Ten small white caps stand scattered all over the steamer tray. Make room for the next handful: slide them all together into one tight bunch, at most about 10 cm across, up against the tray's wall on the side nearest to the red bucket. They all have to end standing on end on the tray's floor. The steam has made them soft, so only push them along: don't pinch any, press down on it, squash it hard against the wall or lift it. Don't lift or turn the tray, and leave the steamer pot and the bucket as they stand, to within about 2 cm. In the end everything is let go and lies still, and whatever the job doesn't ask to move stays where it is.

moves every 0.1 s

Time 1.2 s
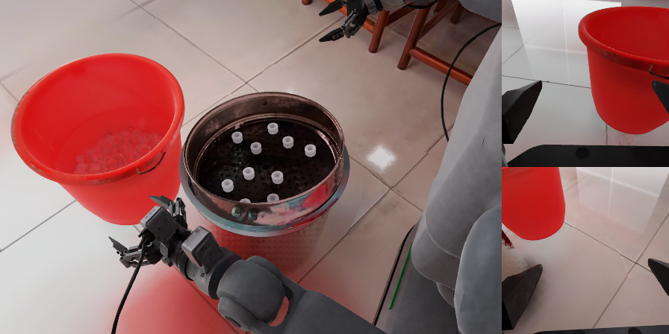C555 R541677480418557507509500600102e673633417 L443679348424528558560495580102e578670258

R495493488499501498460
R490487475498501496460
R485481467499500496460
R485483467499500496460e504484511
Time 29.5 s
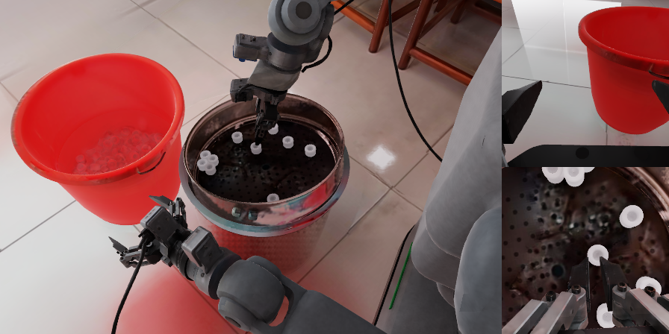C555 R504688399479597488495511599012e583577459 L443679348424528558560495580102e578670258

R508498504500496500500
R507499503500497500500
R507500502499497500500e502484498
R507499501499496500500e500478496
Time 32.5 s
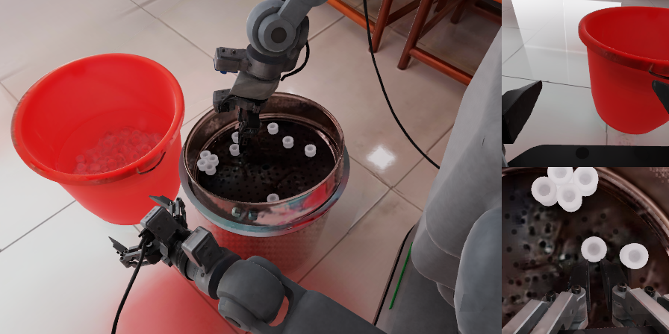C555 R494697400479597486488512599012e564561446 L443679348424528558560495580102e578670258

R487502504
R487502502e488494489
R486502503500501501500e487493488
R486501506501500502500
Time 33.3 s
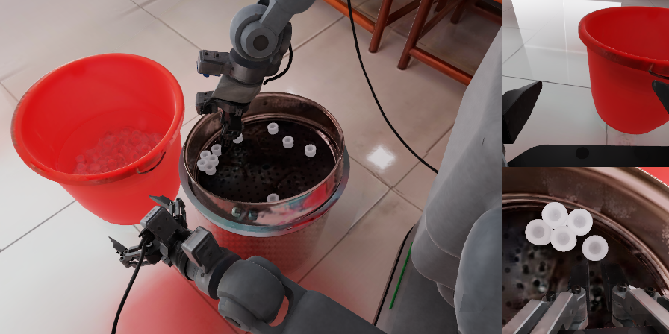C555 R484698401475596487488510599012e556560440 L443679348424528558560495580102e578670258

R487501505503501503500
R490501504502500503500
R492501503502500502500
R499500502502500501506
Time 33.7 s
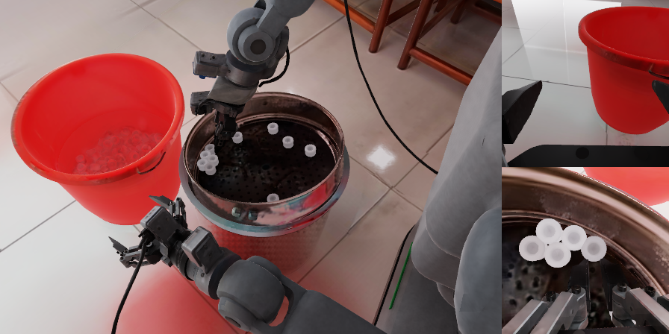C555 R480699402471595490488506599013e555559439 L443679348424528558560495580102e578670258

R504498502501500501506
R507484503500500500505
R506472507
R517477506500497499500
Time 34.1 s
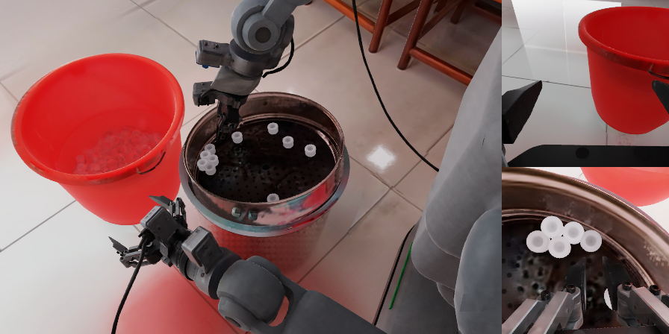C555 R482692403471595490487506599018e559555440 L443679348424528558560495580102e578670258

R531489502500495497500e516479501
R538496502500495495500e513481499
R537495503501494496494
R538495504501494496494
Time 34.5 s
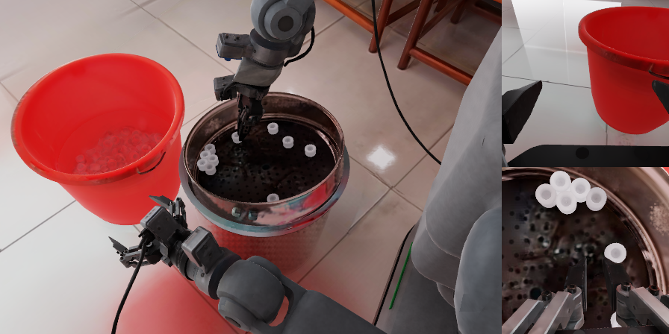C555 R496689404477597488480507598015e565548441 L443679348424528558560495580102e578670258

R538496502501494496495
R537495502501494496500e513482497
R537495501500494496500e512480494
R533496503501495497500
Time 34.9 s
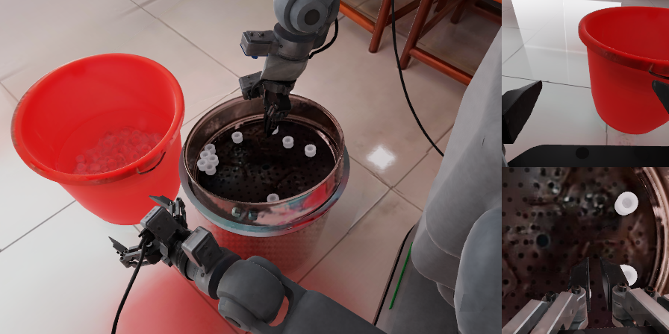C555 R510687404483598487472508596012e571542440 L443679348424528558560495580102e578670258

R522498502501497498500
R518498501500497498500
R518497502501497498500e502487491
R518497503501498498500e500485488
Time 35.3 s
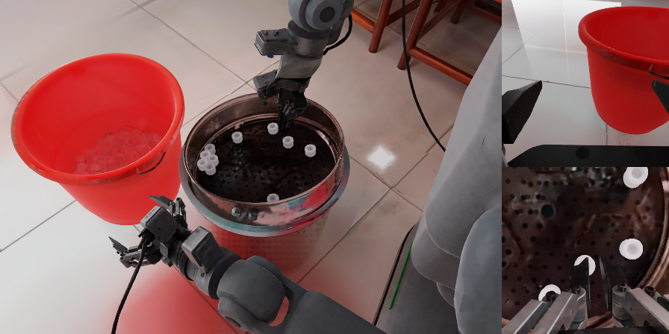C555 R517687404486598487468508595012e573539440 L443679348424528558560495580102e578670258

R515498502501498498500
R512499502501498499500
R509499501
R508498501500499499500e499492492
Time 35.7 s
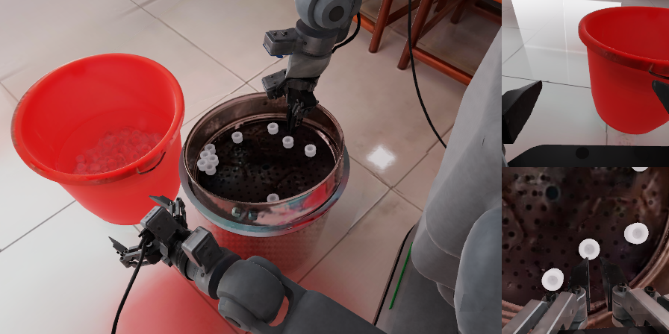C555 R522686404488598487466508594012e574536437 L443679348424528558560495580102e578670258

R508498502500498499500e497490490
R508499503
R508500502
R504499501
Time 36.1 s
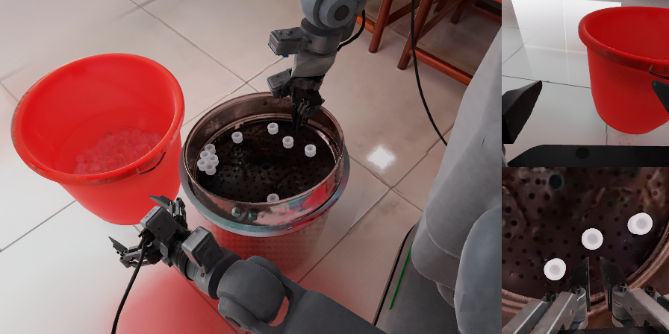C555 R525686405489599487465508593012e574533435 L443679348424528558560495580102e578670258

R501499502e498497496
Re498497496
hold
hold
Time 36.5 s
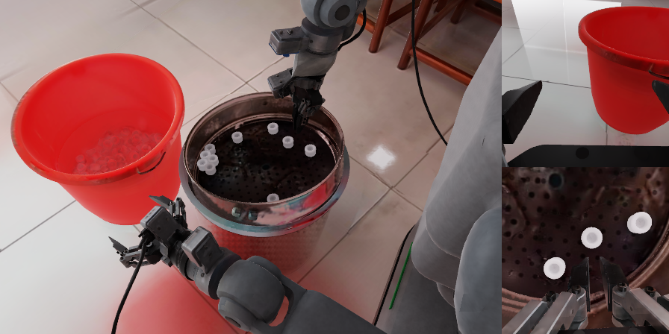C555 R525686405489599487464508593012e573533435 L443679348424528558560495580102e578670258

hold
R500512499
R500525496
R501521495
R498510497
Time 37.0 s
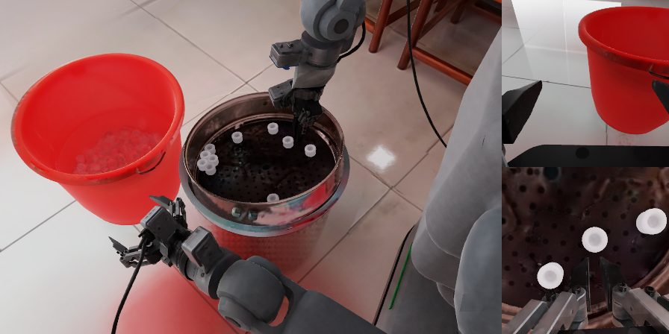C555 R525692404489599487465508593012e569537435 L443679348424528558560495580102e578670258

R494503498
R493502498499500501500
R491501498497500502500
R489502499496500502500
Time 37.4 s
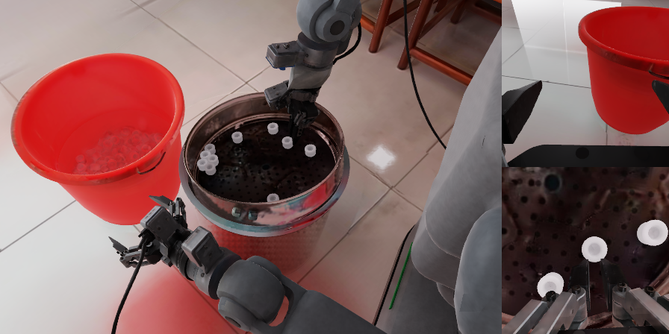C555 R523693403488598485464510593012e568538436 L443679348424528558560495580102e578670258

R487502499497501502500
R486502499497501503500
R485502498497501503500
R486503500
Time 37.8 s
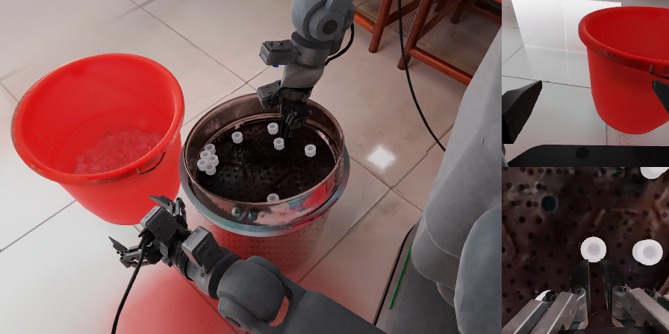C555 R517694403484597481465513593012e568541438 L443679348424528558560495580102e578670258

R485502499499500501500
R485502498499500501500
R486502498e497508504
R487502498499500501500e497508504
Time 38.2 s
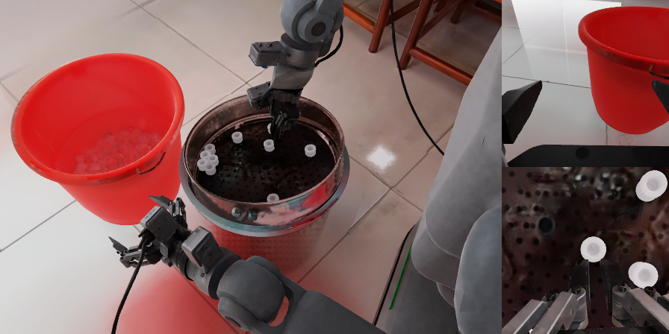C555 R512694402483596480465513593012e565543438 L443679348424528558560495580102e578670258

R486502499
R486502499
R485502498
R486502498
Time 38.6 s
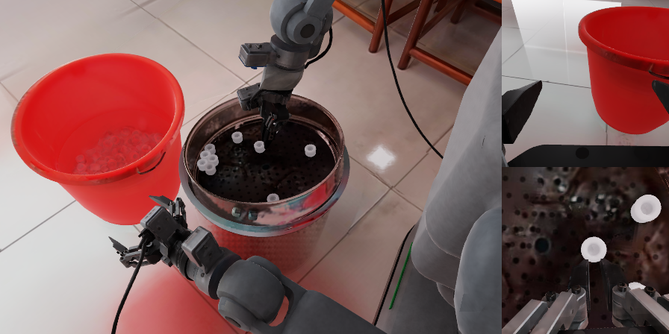C555 R507695401482596479465514593012e563545437 L443679348424528558560495580102e578670258

R486502499499500501500
R486502499
R486503499
R486502498
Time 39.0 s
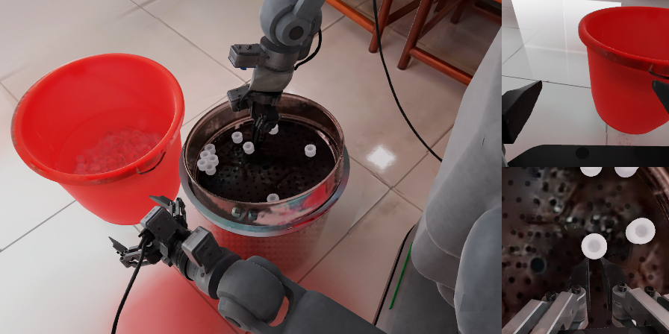C555 R501696401481596479465514593012e560547437 L443679348424528558560495580102e578670258

R486502498
R486502498
R486502498
R486502498
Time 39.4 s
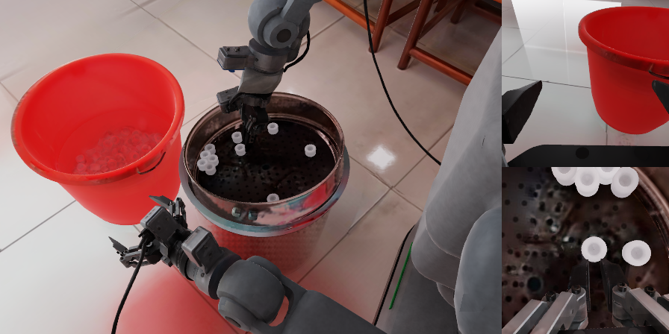C555 R496696400481596479465514593012e557549435 L443679348424528558560495580102e578670258

R486502499
R486502499e495508501
R486503498e495509501
R486503498
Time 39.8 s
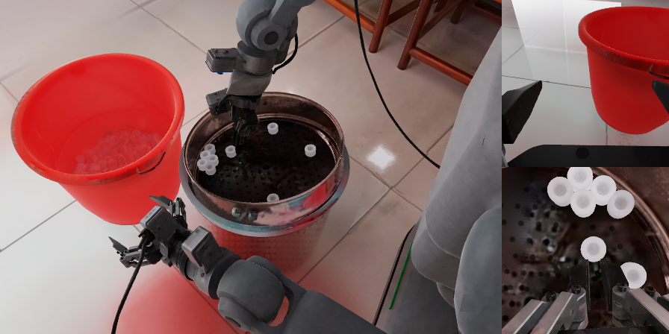C555 R491697399481596478465514593012e555551434 L443679348424528558560495580102e578670258

R486502499
R486502498
R486502498
R486502498
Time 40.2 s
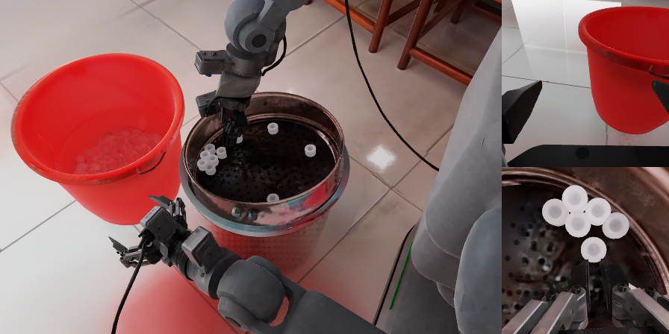C555 R486698399481596479465514593012e552553433 L443679348424528558560495580102e578670258

R489501499
R492501499
R499500500500500500506
R505499501500500500506
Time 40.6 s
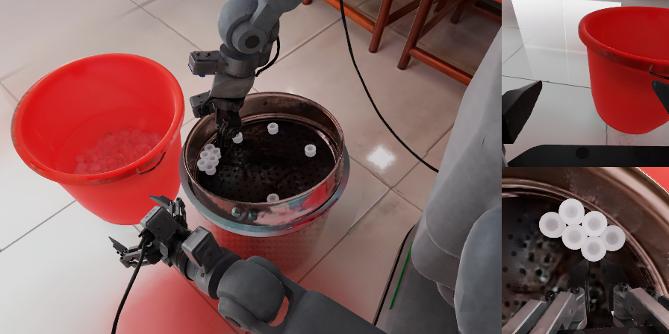C555 R483698399481596479465514593013e551554432 L443679348424528558560495580102e578670258

R506486504500500500505
R505472507
R517477504501500498500
R531489499502501495500
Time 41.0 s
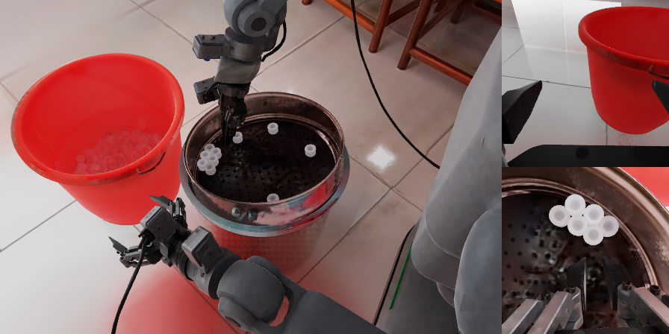C555 R486690401481596479466513593018e556548433 L443679348424528558560495580102e578670258

R537497496502501493500
R536496496502501494494
R537495497502501494494
R536495497502501494495e505482490
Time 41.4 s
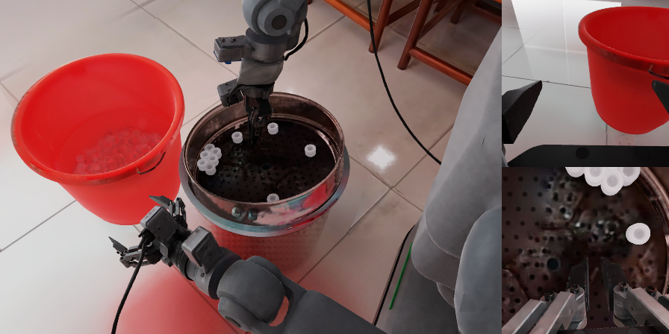C555 R503688399491598483469514594013e560542432 L443679348424528558560495580102e578670258

R536495497502501494500e504481487
R537495498503500493500
R536496498502501493500
R535496497502501494500
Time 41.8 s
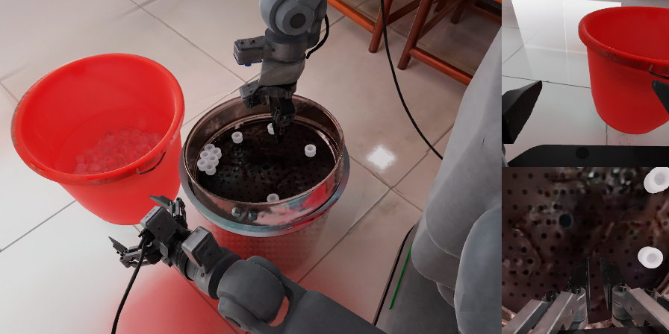C555 R516686398499599486472513595012e562535428 L443679348424528558560495580102e578670258

R536496498502501494500
R534496497502501494500e504486489
R521497499501500496500e500489489
R517497499501500497500
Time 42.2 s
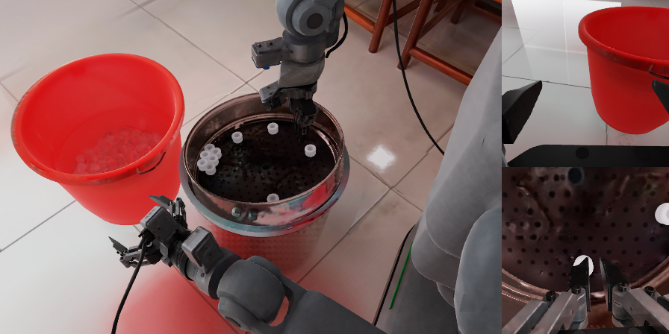C555 R527684398506599488474513596012e564531425 L443679348424528558560495580102e578670258

R516498500501501497500
R517498499501500497500
R514498500
R512499499501500498500
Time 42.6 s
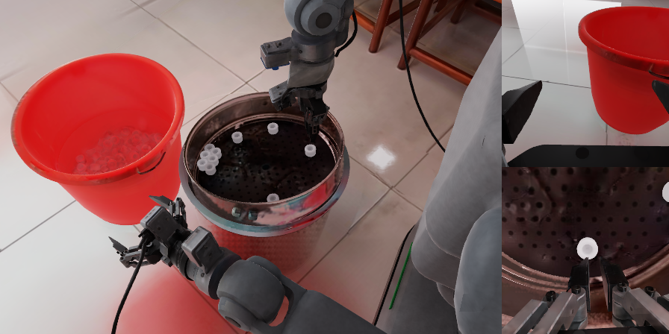C555 R533684397508599489475513596012e565529424 L443679348424528558560495580102e578670258

R510499499e499496494
R509499500501500498500
R509499500
R509499500500500498500
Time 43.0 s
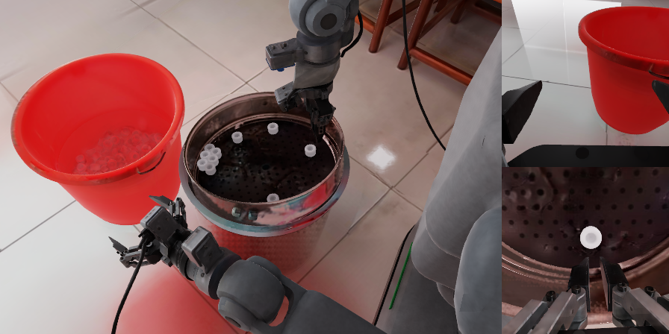C555 R536683397510599489476513596012e565528423 L443679348424528558560495580102e578670258

R507499500
R504499500
R502500500
hold
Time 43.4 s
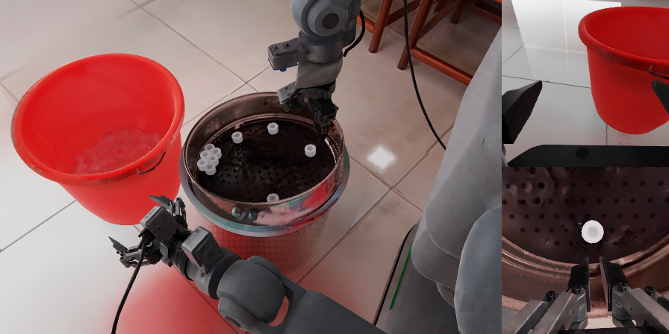C555 R537683397511599489476513596012e565528423 L443679348424528558560495580102e578670258

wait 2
R501513499
R500526497
R500521497
R498510498
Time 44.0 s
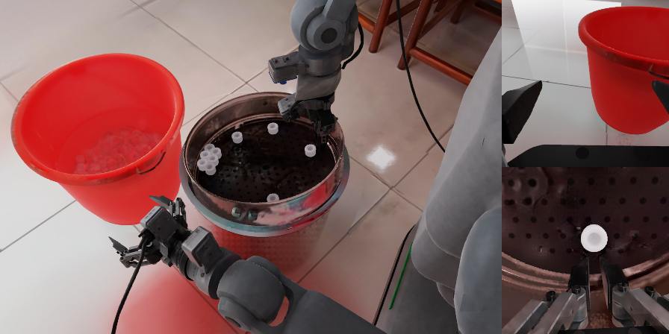C555 R538690396512599489476513596012e561533424 L443679348424528558560495580101e578670258

R493503499500501506500
R492502498500502511500e516503519
R497500498499501509500e517505521
R496500495498500506500
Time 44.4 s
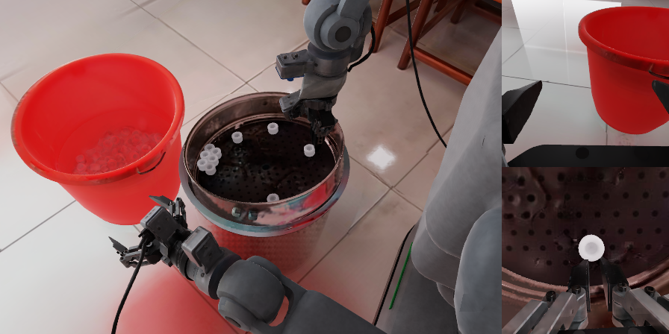C555 R535690396501599489476511597012e565534429 L443679348424528558560495580101e578670258

R493501497498500505500
R493501498498501504500
R493502499499501504500
R492502499499500505500e505506510
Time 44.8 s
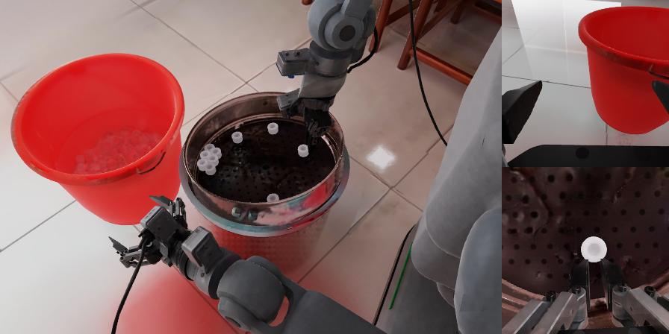C555 R531691396493599487476511597012e566535432 L443679348424528558560495580101e578670258

R492502498499500505500e506508512
R490502497498501505500
R488502497497501504500
R487502498498501504500
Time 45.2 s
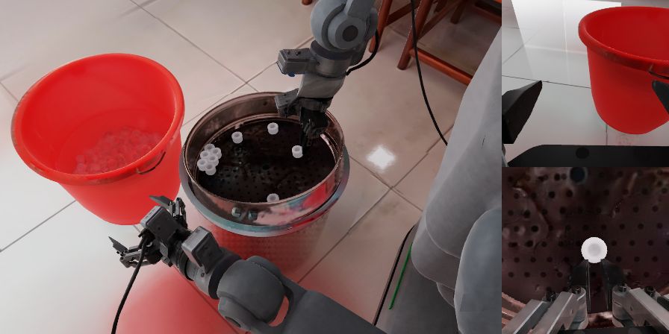C555 R527692395487598485477512597012e568538435 L443679348424528558560495580101e578670258

R485502500499500504500
R486502499499500503500
R485502500
R484501499499500502500
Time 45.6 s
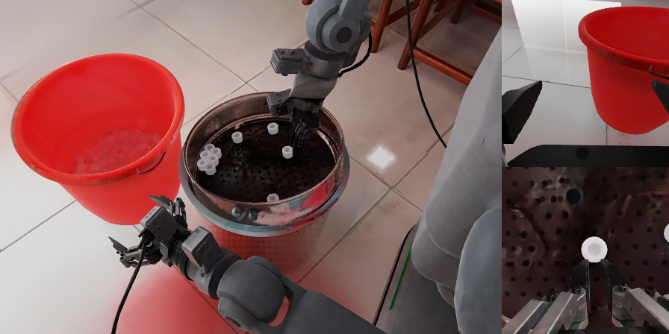C555 R522692395483597483477512596012e567539436 L443679348424528558560495580101e578670258

R484501499
R485502499
R485502499
R485502500500500501500
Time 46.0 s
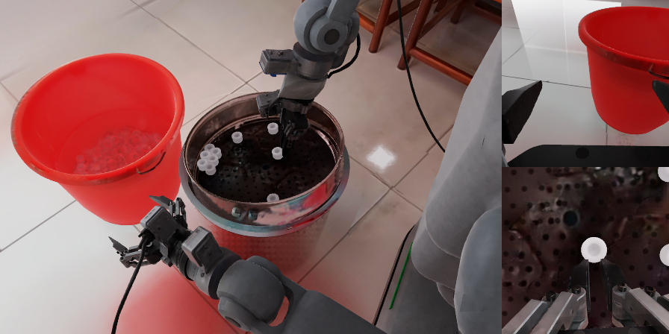C555 R517693395482597483476513596012e565541435 L443679348424528558560495580101e578670258

R485502500
R486502499
R485502498
R485502499
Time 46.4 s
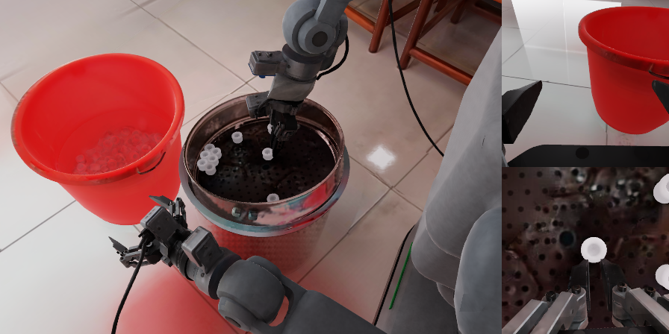C555 R511694395482597483476512596012e562543434 L443679348424528558560495580101e578670258

R485502499e496508503
R485502499e497508504
R485501499
R484501500
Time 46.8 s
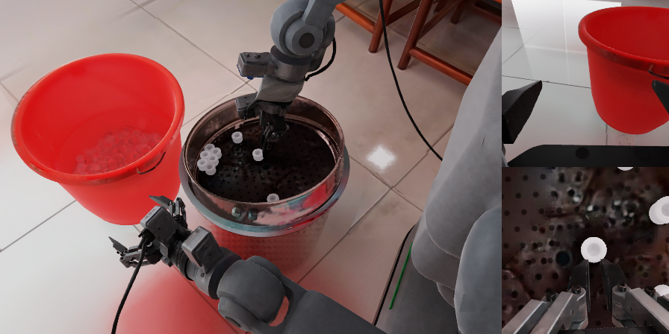C555 R506694395482597483476512596012e560545435 L443679348424528558560495580101e578670258

R485502499
R485502499
R485502499e496508503
R485501499e497509504
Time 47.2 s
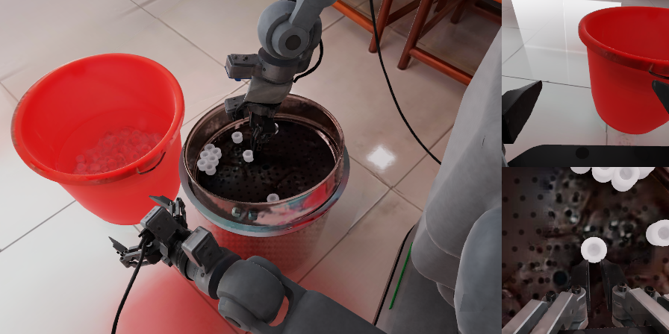C555 R501695395482597483476512596012e558547434 L443679348424528558560495580101e578670258

R485501499
R484502499
R485502499
R485502499
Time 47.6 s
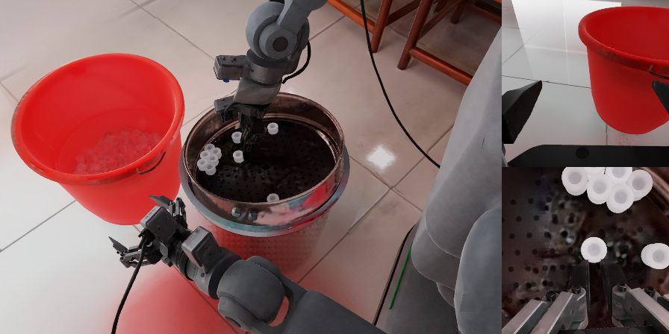C555 R495696395482597483476512596012e555550434 L443679348424528558560495580101e578670258

R485501499
R485501499
R485502499e496508501
R485502498e496509501
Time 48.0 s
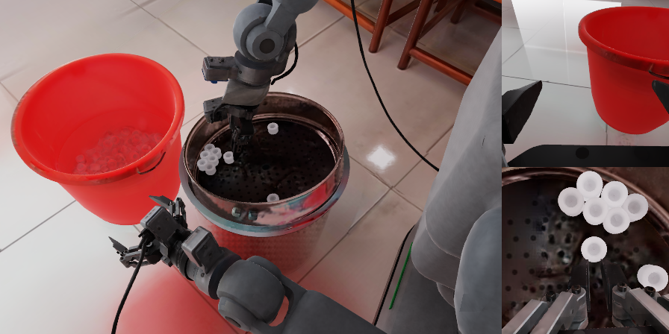C555 R491697395482597483476512596012e553552433 L443679348424528558560495580101e578670258

R488501499
R490501500
R498500500499500501506
R504498500499500501506
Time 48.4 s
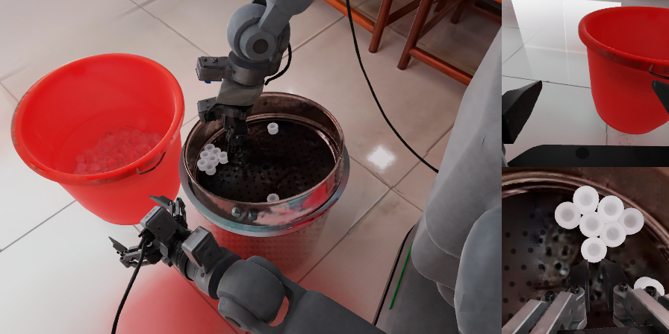C555 R488697395481597483477513596015e553553433 L443679348424528558560495580101e578670258

R506484502500500500505
R505471504
R502479509502493502500
R504493512504487504500
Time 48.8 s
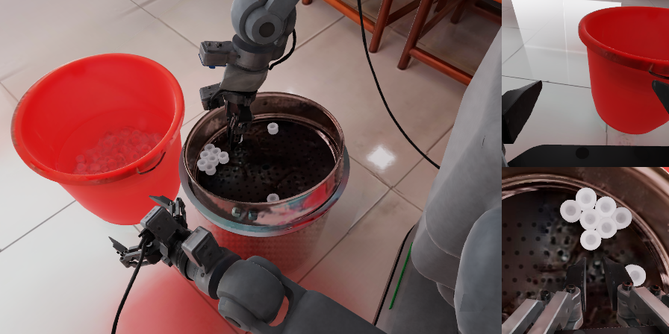C555 R489689397481597483472511595018e557548434 L443679348424528558560495580101e578670258

R506501513505487503494
R504500510504489503494e501492495
R502500508503491503495e500492494
R502500505502495501500
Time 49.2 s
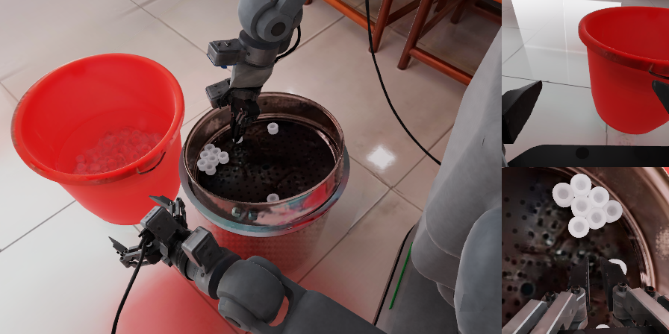C555 R491690402479597486456503590013e558545433 L443679348424528558560495580101e578670258

R502500504502496501500
R502499505503494503500
R503500506503493503500
R503500506502493502500
